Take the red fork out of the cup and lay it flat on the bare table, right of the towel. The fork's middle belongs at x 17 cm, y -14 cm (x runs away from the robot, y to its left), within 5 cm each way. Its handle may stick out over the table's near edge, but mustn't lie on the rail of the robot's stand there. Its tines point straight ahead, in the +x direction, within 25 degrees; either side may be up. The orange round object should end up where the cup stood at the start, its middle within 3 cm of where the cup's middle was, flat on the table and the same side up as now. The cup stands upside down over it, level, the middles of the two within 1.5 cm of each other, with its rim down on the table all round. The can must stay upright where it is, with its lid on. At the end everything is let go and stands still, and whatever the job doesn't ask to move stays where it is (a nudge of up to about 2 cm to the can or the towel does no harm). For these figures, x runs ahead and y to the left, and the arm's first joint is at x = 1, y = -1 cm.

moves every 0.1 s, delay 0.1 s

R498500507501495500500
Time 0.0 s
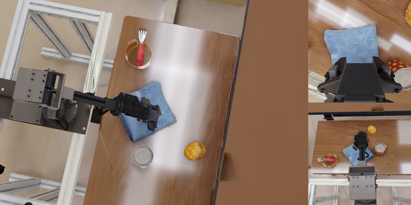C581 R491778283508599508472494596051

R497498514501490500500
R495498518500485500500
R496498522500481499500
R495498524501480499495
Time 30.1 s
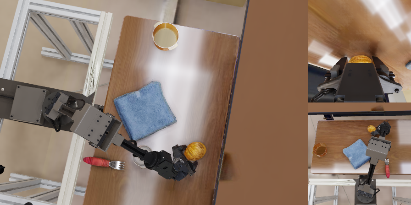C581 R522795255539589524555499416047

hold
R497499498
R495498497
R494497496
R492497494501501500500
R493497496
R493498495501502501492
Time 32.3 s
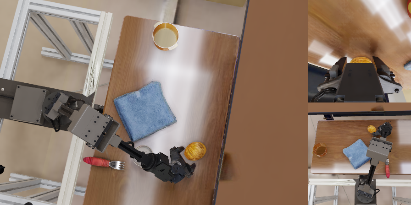C581 R522794254539589524554499416050

R511503509499498500500
R510503507
R509503507
R509502506
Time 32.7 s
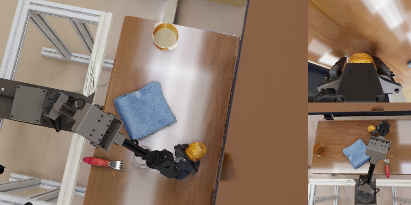C581 R525794256539589525555499416050

R508503507
R507503506
R504503505499499500495
R503503503499499500495
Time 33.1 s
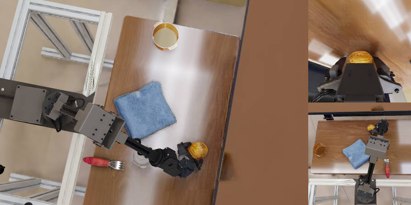C581 R526794257539589525555499417049

R502502503500499501495
R502503503500499501505
R502503503
R501502503
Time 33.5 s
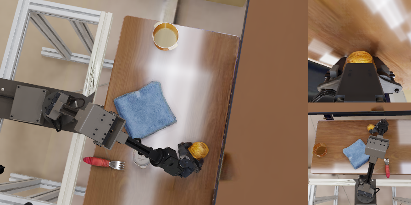C581 R527794257539589524555498417049

R500502502
R500502501
R500502502
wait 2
R499484501
R499468501
R492470512499494500500
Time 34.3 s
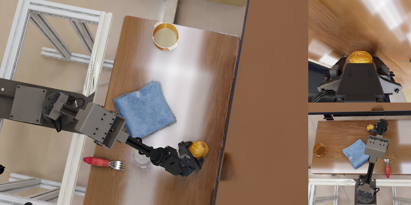C581 R526791259536590525557501418049

R488472521498490499500
R486482522498490500500
R485490526497488500500
R483493530497485499500
